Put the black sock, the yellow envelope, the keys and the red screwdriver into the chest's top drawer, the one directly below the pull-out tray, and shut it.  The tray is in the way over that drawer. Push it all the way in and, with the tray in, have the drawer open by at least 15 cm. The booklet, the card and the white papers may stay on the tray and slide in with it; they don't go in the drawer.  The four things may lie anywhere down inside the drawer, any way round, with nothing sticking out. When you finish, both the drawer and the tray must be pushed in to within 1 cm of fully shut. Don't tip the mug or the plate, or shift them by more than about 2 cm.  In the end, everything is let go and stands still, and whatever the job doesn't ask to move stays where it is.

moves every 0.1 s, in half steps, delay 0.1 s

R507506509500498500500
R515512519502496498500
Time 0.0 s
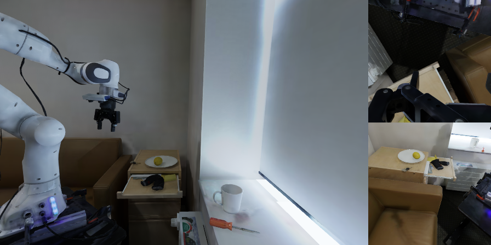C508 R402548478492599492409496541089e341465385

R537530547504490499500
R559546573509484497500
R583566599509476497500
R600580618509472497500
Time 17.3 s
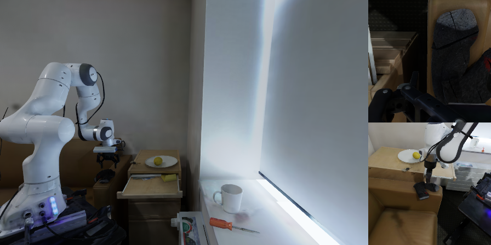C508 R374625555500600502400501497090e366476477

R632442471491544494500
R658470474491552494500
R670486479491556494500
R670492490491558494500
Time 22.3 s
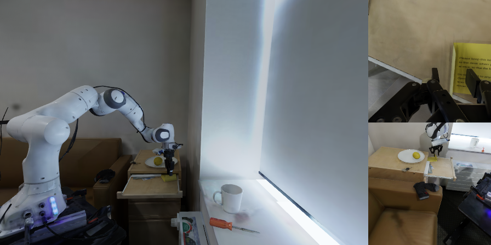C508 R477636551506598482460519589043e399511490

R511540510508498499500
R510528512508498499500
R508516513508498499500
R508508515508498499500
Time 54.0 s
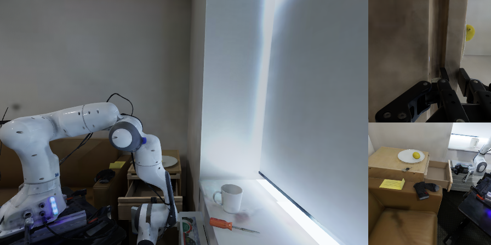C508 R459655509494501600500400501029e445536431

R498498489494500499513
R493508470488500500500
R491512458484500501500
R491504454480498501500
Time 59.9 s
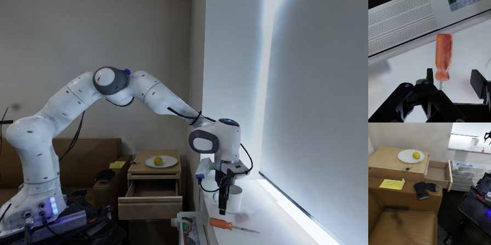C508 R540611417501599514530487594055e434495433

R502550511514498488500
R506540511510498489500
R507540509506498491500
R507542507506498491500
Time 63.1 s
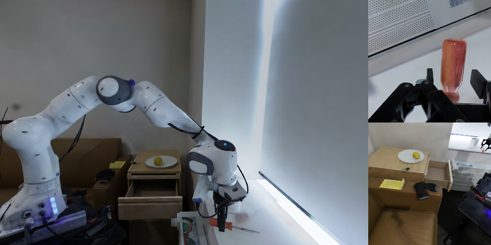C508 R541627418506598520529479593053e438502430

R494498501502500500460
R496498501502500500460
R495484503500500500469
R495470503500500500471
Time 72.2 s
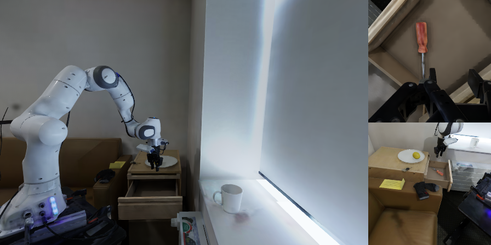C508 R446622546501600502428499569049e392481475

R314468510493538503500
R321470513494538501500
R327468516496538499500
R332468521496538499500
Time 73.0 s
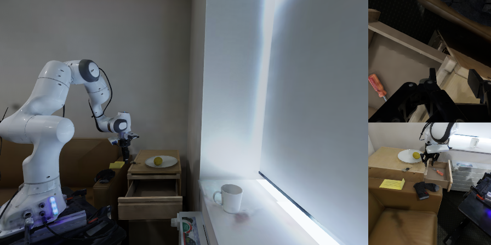C508 R396616560499600501453499588049e369475476

R391494606483540495500
R412508627481540493500
R426520644479538490500
R437528646477536490500
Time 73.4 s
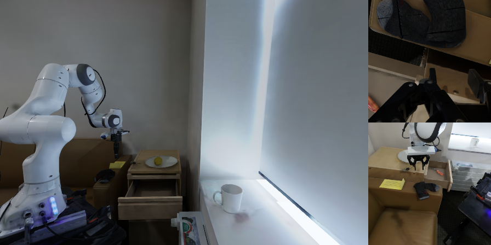C508 R374613578499600496471504596049e361483483

R444532645477534490500
R454532628481530491500
R461528613485526491500
R471520587489520492500
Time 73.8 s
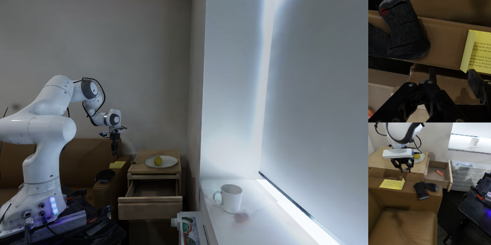C508 R365616596499599488484512598049e358500494

R482514562489516492500
R494510536491512494500
R501506518493510495500
R507502507495508495500
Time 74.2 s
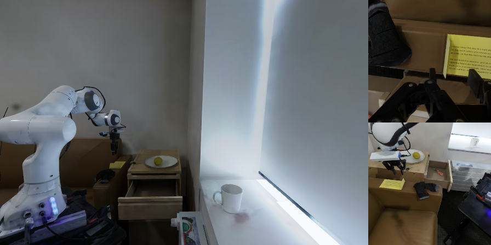C508 R362618604500599486489514598049e357513499

R508498499494508497500
R507496495494506497500
R505496493494506497500
R505496493494506497500
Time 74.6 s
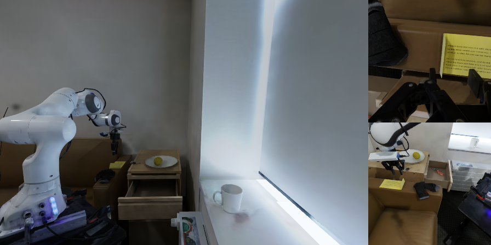C508 R362618605500599486489514598049e358516500

R506498491494506497500
R506498491494506497500
R506498489494506497500
R506498489494506497500
R506498489494506497500
R506498489494506497500
R506512489494508497494
R504524488494506497494
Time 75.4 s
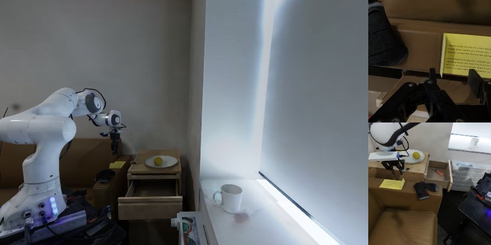C508 R363618605501599485490515598047e358516500

R502552490496506497495
R502574490498506498500
R501576492
R502570500
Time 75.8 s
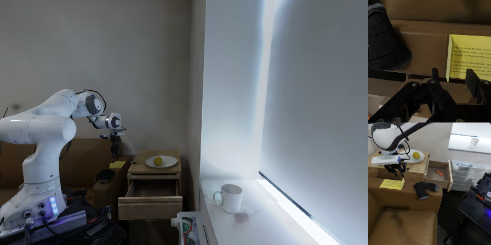C508 R363626602500598482492518598042e358519501

R502560502
R499550504
R499546506
R499544506
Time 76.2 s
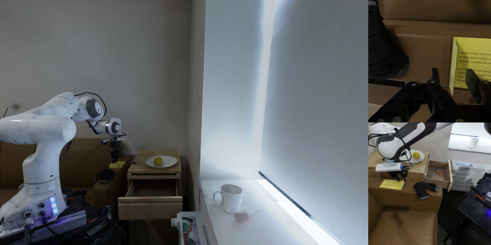C508 R363635600501598482492518598042e357524501

R499540506
R497538506
R497526508
R496514510
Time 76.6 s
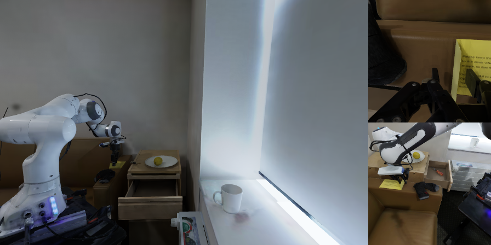C508 R364640600501598482493518598042e357526502

R496506512
R496502512
R496502512
R496504510
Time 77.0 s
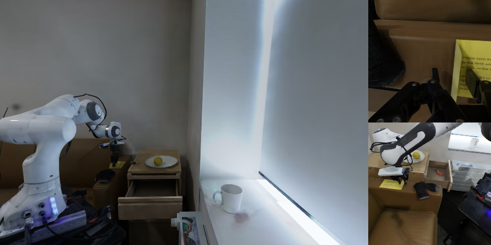C508 R363640600501598482493518598042e357527502

R496504510
R497504508
R497504508
R497504508
R497504508
R497504508
R497504508
R497504504
R498502502
hold
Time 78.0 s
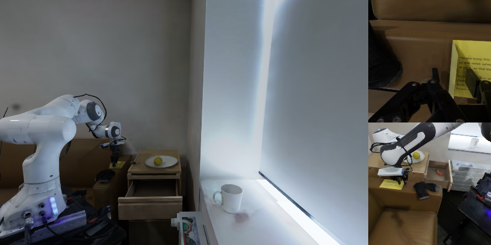C508 R363641601501599483493517598042e357527502

hold
hold
R500500500500500500460
R500502500500500500460
R500502500500500500461
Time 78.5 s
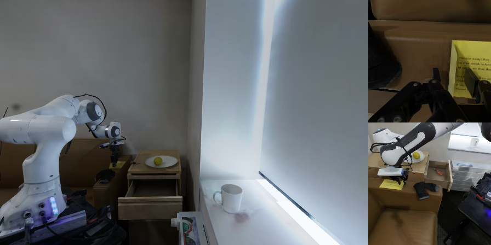C508 R363641601501599484493516598030e357527502

R500500500500500500471
R500500500500500500482
R500500500500500500492
R500486498
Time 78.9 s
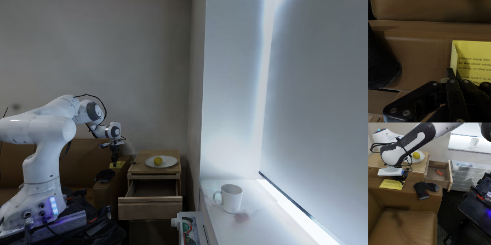C508 R363641601501599484493516598002e357527502

R502472498
R507438493
R510406489
R520380477498496500498
R531368462496494499498
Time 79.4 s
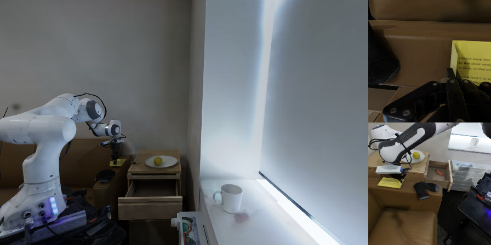C508 R364633604501599487494513599002e357522501

R557382435492476499498
R583402412490462498498
R618438386490442498498
R643464372492428501498
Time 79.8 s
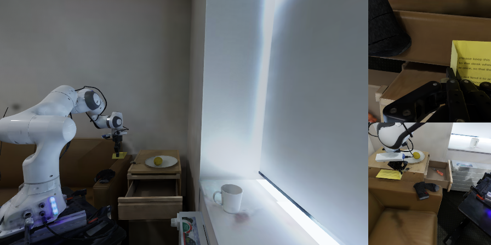C508 R373619600503599487481514597002e360508498

R658482364494418501498
R661488360494414501498
R655488359496410501498
R646484362496410501498
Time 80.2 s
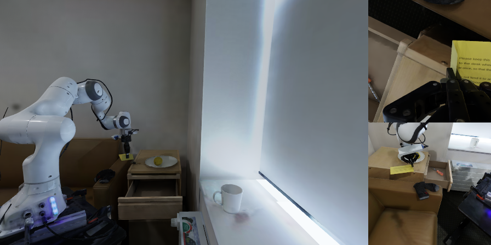C508 R399619586510599488446515583002e367496492

R642482365497408504498
R638480367497408504498
R637480371497408504498
R637482373497408504498
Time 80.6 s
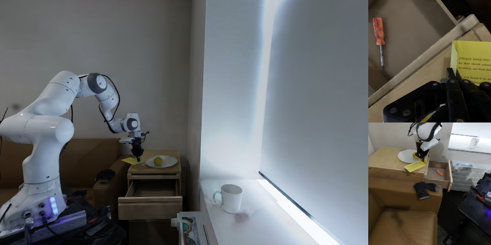C508 R424619570514599492416516553002e377488486

R634482378497408504498
R633484382497408504498
R624490391500412502498
R614498401500418502498
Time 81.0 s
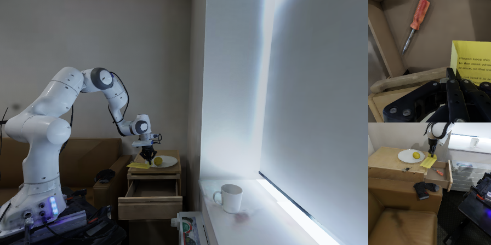C508 R448620555515599498402515514002e389483478

R582528422500432502498
R556556444500444502498
R519588473500460500498
R495616495500472500498
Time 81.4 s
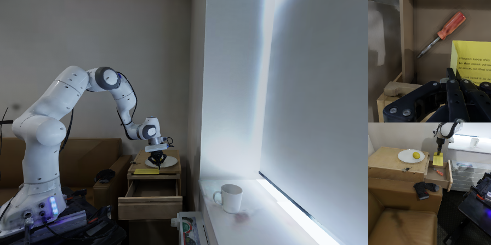C508 R461625545514599502402514488002e399485475

R480634511498482500498
R481638519498486500498
R488638524498488498498e530604550
R494636525500492498498
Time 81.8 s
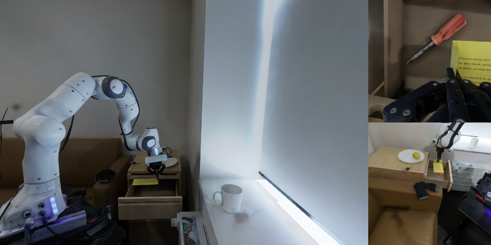C508 R457644545513599502402513482002e403496480

R496626526500494498498
R498616524
R502592525
R502574523
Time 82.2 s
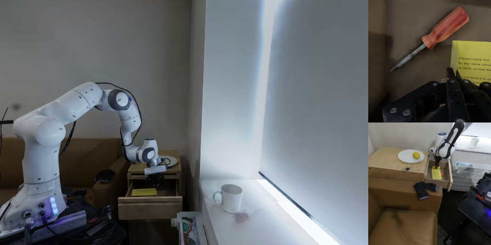C508 R455662547512599502403512481002e406509486

R502558523
R500548522
R499546520
R497546520
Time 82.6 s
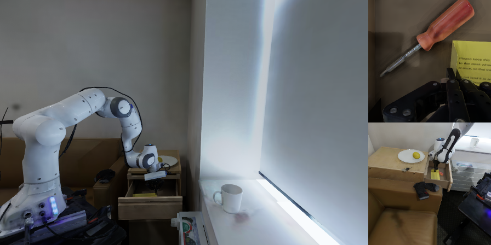C508 R454670549512599502403512481002e407518488

R497542516
R500538514
R502526512
R505514509
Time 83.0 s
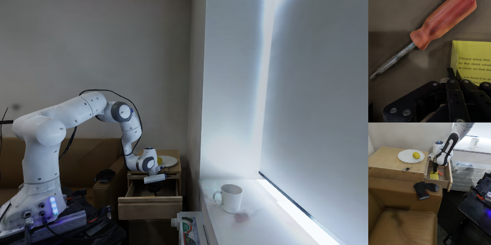C508 R453676550512599502403512481002e407523489

R505506507
R503504505
R502504502
R502504502
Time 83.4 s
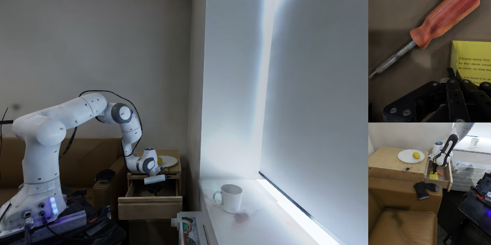C508 R454676551513599502403513481002e407524489

hold
hold
hold
hold
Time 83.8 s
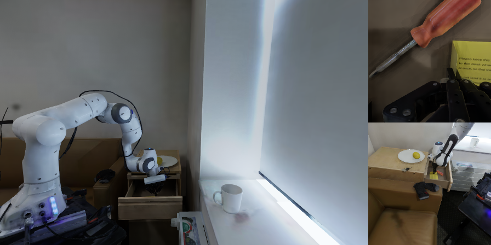C508 R454676551513599502403513480002e407524489

hold
hold
hold
hold
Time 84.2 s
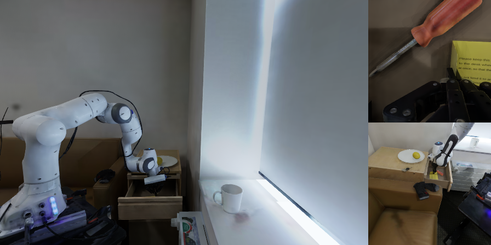C508 R454676551513599502403513480002e407524489

R500502498500500498540
R500502498500500498540
R500502498500500500538
R502498500500500500528
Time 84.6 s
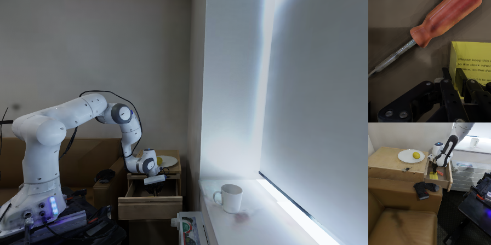C508 R453678551514599502403514479025e406525490

R506478501500500500518
R506462503500500500508
R506426501
R504390499
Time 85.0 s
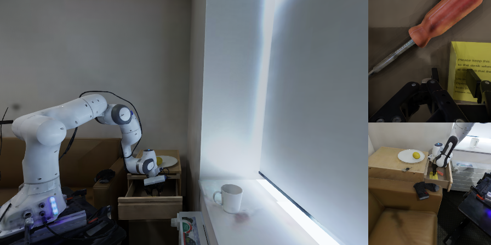C508 R454677552514599503403515479043e406524490

R501348494
R495318483
R486302471493500503500
R480296462491500505500
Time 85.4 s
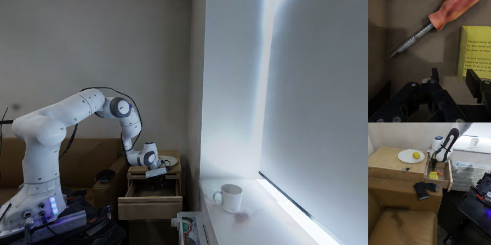C508 R457659557517598506404518480043e404512487

R470298463491498507500
R459304465490496509500
R435326487490490509500
R418346507490484511500
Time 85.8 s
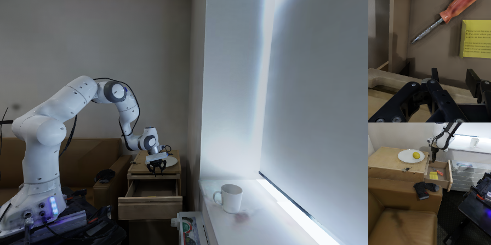C508 R457634558517598505403517481043e400495482

R391386537490478513500
R374418560490472513500
R365444579490468513500
R367460594490466513500
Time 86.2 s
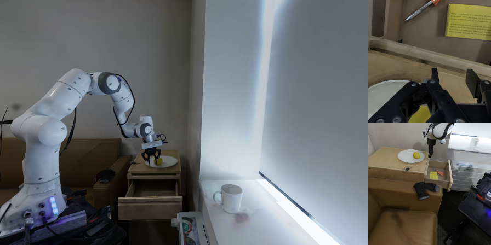C508 R441621569513599505405514471043e394488480

R374466603490466513500
R380472610490466513500
R386476615490464513500
R387478619490464513500
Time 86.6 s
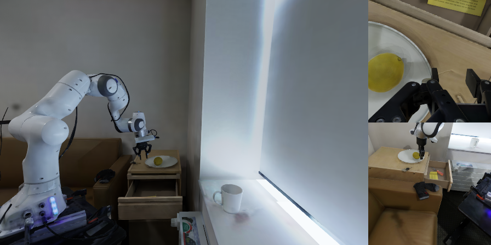C508 R421617586508600504410509457043e389491485

R394480614492466513500
R399480609492468513500
R418482594492472511500
R432482580492476511500
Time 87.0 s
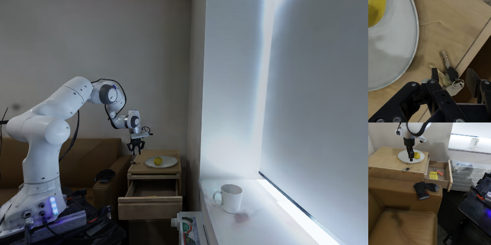C508 R405615602505600502417505444043e385501492

R452484559494482509500
R467484541494484509500
R482484521495488507500
R490482509495490507500
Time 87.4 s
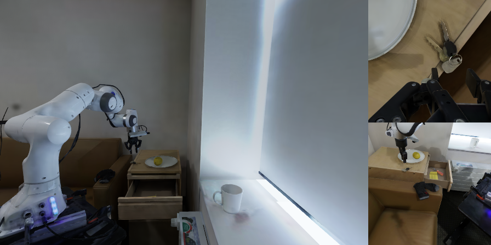C508 R399615610503600501420504440043e383509496

R494480501497492508500
R494478497497492508500
R493478495495492507500
R491478492495492507500
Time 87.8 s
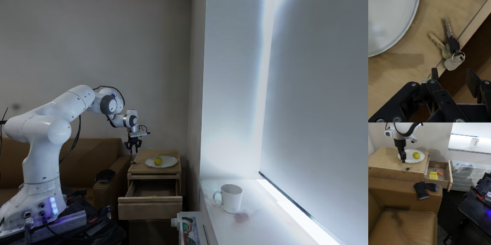C508 R399616611503600502420504440043e382511497

R491478492495492507500
R491478492495492507500
R489478492495492507500
R489478492497492508500
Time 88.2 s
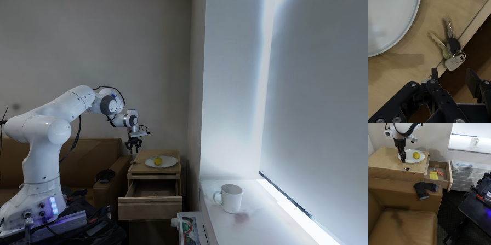C508 R400616611503600501420504440043e382512497

R489478492497492508500
R489478490497494508500
R489478490497494508500
R489478490497494508500
R489478490497494508500
R489480490497494508500
R491480490495494507500
R493480491497496506500
